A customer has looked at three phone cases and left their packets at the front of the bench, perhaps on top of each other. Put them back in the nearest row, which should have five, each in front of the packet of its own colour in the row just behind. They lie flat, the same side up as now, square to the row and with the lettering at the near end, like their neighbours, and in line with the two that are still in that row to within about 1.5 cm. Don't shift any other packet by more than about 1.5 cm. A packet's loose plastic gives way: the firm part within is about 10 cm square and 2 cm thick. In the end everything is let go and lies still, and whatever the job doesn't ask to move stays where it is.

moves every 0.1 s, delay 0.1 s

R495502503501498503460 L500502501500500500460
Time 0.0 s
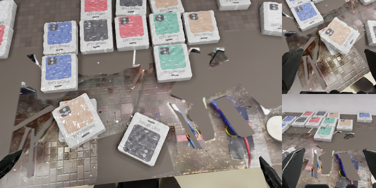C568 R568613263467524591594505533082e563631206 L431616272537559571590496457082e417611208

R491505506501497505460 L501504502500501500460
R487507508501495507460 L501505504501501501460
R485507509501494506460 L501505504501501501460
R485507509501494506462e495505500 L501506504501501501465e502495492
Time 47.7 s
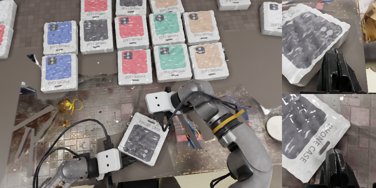C568 R511663298442580486477501597000e556619261 L498663267587545520522500403000e430641221

R501516497 L503512501
R500513494 L504508504
R499509491 L506504506
R498506490 L506501507
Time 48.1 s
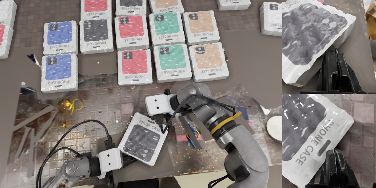C568 R511667297442580486477501597000e555620261 L498667268587545520523500403000e431642221

R499504491 L505500506
R498503490 L504500506
R498503490 L504499505
R497501488 L504497506
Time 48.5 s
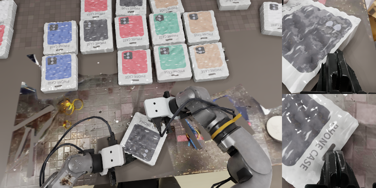C568 R511667296442581489479499598000e557620260 L500667270587545519521500402000e432643224

R496499487497498500500 L504494508
R495491487497497500500 L503486507
R495485488496497501500 L502478507
R494488488496496502500 L502480507503499498500
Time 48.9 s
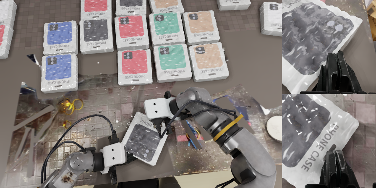C568 R511664296443582490481498598000e558619259 L500665270587546517520497402000e432643226

R494495489496496502500 L502487507503499498500
R494500489496496501500 L502492507503498498500
R494500489496496501500 L502492507503498498500
R494501489496496501500 L502493507504498499500
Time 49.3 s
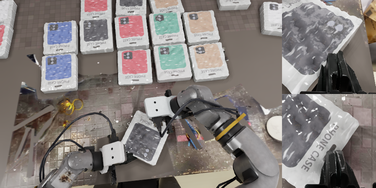C568 R511662296443582490481498598000e559618259 L500663270587546516520497402000e432643226

R494501489496496502500 L502493507504498499500
R495501489497496502500 L502493507504498499500
R495501489497496502500 L502493507504499498500
R494502489497496501500 L502494507503499498500
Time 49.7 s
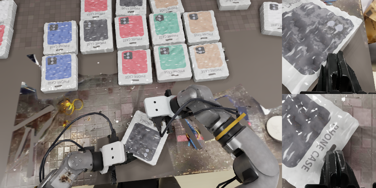C568 R511662296443582490480498598000e559618259 L501663270587546517520497402000e432643226

R494502489496496501500 L502494508503499498500
R495503489496496501500 L501494508503498499500
R495503489496496501500 L501494508504498499500
R495502489496496501500 L502494507504498499500
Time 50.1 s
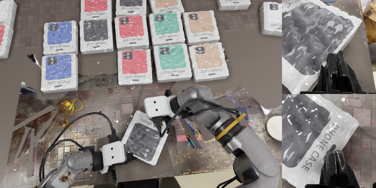C568 R511662296443582490481498598000e559618259 L501663270587546516520496402000e432643227

R498502487496499502500 L497494511504501500500
R502503485496503503500 L492494514503503501500
R504503483496505503500 L488495517503504502500
R502503484496503503500 L490495517503502502500
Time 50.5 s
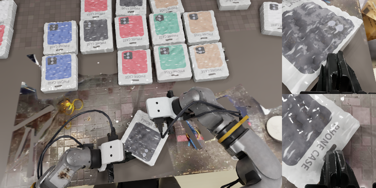C568 R512662295442581493485498599000e561618257 L499663270587548512515496401000e431642229

R499502483496503503500 L492495518503502502500
R498502481496504504500 L493495520503503502500
R499502478495505504500 L492495523503504502500
R497502477495504505500 L492495523503505502500
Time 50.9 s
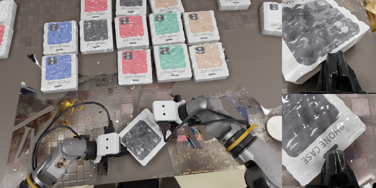C568 R516663293440580500496497600000e564618253 L495663274585552506509496400000e430640234

R494501478496502505500 L494494520503504501500
R490501477496502505500 L498494520503504501500
R488500477497504505500 L500494521504505501500
R487500475497504506500 L501494523504506502500
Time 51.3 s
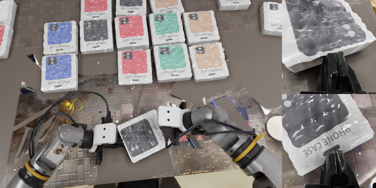C568 R518664289440580507508497600000e568619248 L492664279583556499501495400000e430638241

R485499474497503507500 L501494523504506502500
R484497477497501507500 L502494519504505501500
R481496479498502507500 L506494517503506500500
R480496480499504507500 L509494516503507501500
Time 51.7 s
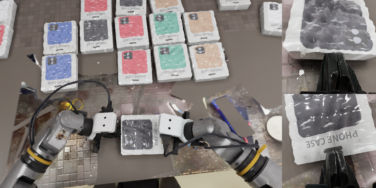C568 R518664284439579511516499599000e570619243 L490664285579561495497497400000e431636247

R478496480499505508500 L512494518503508501500
R477496480500505508500 L513494516503510501500
R479495485501502507500 L512494510502508499500
R479497488501501507500 L512498506501507499500
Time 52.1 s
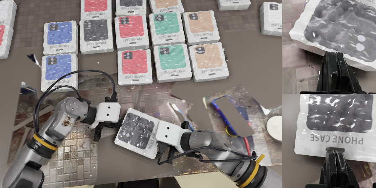C568 R515666278439577516527501596000e570622240 L491665292575565491490499401000e435634255

R480500491502502506500 L514501505501507499500
R483503493502501506500 L513503503501507498500
R486505495502499505500 L512505499501506497500
R491505495502498505500e497509493 L509503498500505497500e504498505
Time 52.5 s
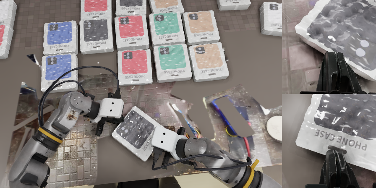C568 R512668276438576519531502595000e570624238 L491667295574567490487500401000e437633258

R493503494502498504500 L507501499499504497500e503496506
R497500492502498503500 L505500499498503497500
R499500491501498502500 L503500501498502497500
R502495490 L500495504498502498500
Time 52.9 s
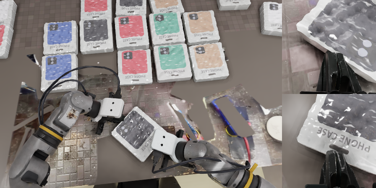C568 R512669274435574519530502595000e570625236 L492668295575566488484501401000e437632259

R504490489 L497489507
R503478499500497501500 L497474498500498498500
R501470508499494501500 L499462490502495498500
R502469523498491500500 L501457476502492498500e470485483
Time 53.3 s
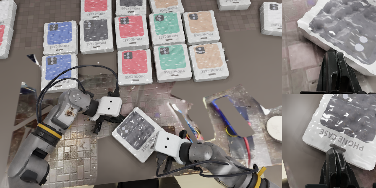C568 R513661276433572519526498597000e571622237 L489664293574566487485498401000e435631257

R504474530497490500500 L504459468501490497500e471486479
R506482528496492499500 L504466468501491497500
R505489521496494499500 L505470474501493497500
R505498511497497499500 L503480488502496498500
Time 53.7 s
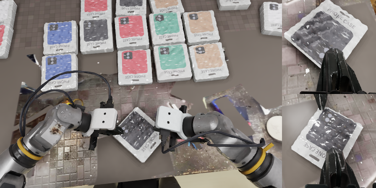C568 R513651286431572511515499599000e570617246 L490654283576565495495498400000e426628251

R504503503 L502488497502498499500
R503505499 L501494503
R502504499 L500495504
R502504499 L500495504
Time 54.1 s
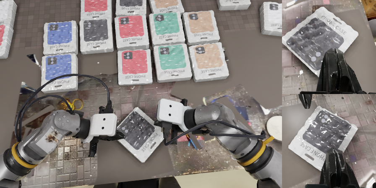C568 R513650288431572509513501599000e569616248 L490652280576565496497498400000e425627249

R501504498 L500495504
R501503498 L500496504
R501502499 L500498503
L499499502
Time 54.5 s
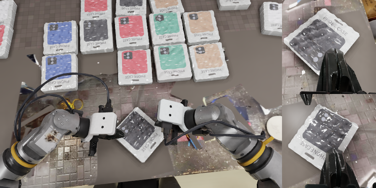C568 R514651288431572508514501599000e569617248 L490651281577564497497499400000e425627250

hold
hold
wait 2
R500505504500497500500 L501504496500497500500
R499509508500495500500 L501509492500494500500
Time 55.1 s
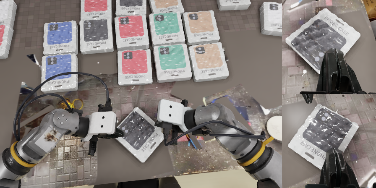C568 R514652288432572508513502599000e569617248 L490650282577564499498500400000e425627249

R499511511501493500500 L501512488500493500500
R500508509501494499500 L501508491500494500500
R501509509501494499500 L502508492500494500500
R500509510501493500500 L502510491500494500500
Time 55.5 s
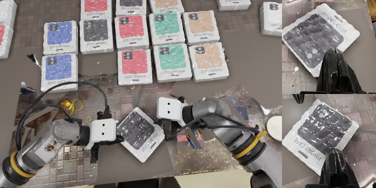C568 R513656291431573502505502600000e566619251 L490654279576564506507500400000e424629244

R500511512501492500500 L502512488500494500500
R500511512501492500500 L502512488501493500500
R501512512501492499500 L502512489501493500500
R501509510501494499500 L502509492501495500500
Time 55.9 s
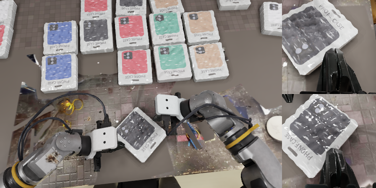C568 R513660295431572496497502600000e563620254 L490658275576564511515499401000e424631240

R501510508501496499500 L502511495501496500500
R500511505501497500500 L502514495
R499513505501497500500 L503517494500498500500
R500510505 L502514495
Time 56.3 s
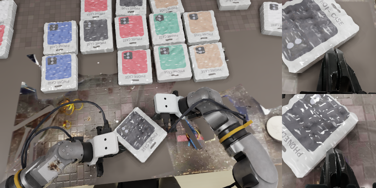C568 R513665297432573493491502600000e559622256 L491663274575564516521500402000e424633236

R498509502 L503513497
R497507500 L504513499
R496506499 L504512499
R495504496 L506507501
